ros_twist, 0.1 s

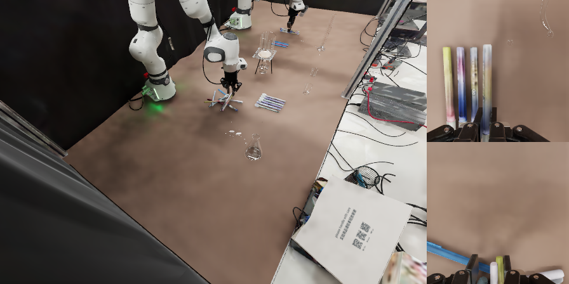R 380 -325 33, 0 0 -100, 100 6 0, 32. L 397 583 34, 0 0 -100, 4 -100 0, 11. Camera 886 -1148 840, -38 45 -81, 82 56 -8

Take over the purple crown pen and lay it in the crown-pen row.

right_twist: {linear: {x: 0.005, y: 0.004, z: 0.003}, angular: {x: 0.00, y: 0.00, z: 0.00}}
right_gripper: {position: 0.000}
left_twist: {linear: {x: 0.000, y: 0.000, z: 0.000}, angular: {x: 0.01, y: 0.00, z: -0.03}}
left_gripper: {position: 0.026}
